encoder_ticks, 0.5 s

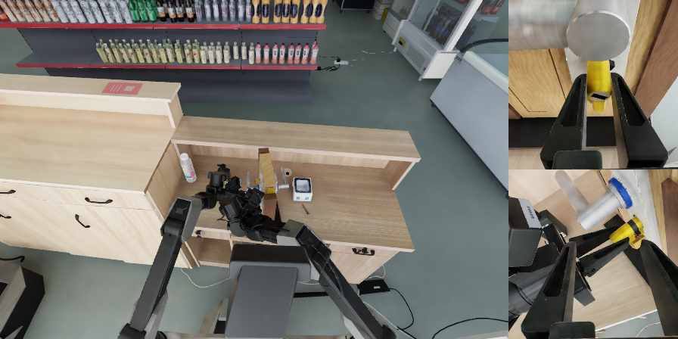R joints 55 140 -111 4 -60 55, 442 31 259, 90 -16 -40, -33 -86 -40, 47. L joints -17 152 -111 -10 -60 35, 503 25 174, 13 -96 -25, -99 -13 -1, 17. Camera -59 5 1013, 65 1 -76, 1 -100 0
2673,3638,785,2089,1367,2674,47,1854,3776,786,1929,1368,2447,17

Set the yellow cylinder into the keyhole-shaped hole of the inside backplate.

2673,3638,785,2089,1367,2674,47,1840,3783,770,1925,1380,2433,0
